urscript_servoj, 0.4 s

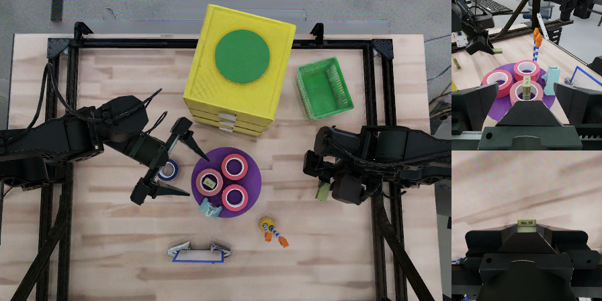R joints -13 71 31 -47 -28 -83, -39 -272 49, -46 17 -87, -33 -94 0, 25. L joints 15 84 41 12 42 -159, -10 61 179, -48 -80 -36, -86 51 1, 78. Camera 1 3 699, 8 -2 -100, 0 -100 2
servoj([-0.2322, 1.2376, 0.5406, -0.8227, -0.4960, -1.4460]) # right
rq_move(175) # right
servoj([0.2701, 1.4656, 0.7138, 0.2170, 0.7360, -2.7780]) # left
rq_move(2) # left

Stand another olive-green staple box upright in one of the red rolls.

servoj([-0.0803, 1.2091, 0.6391, -0.6983, -0.2269, -1.7115]) # right
rq_move(216) # right
rq_move(0) # left
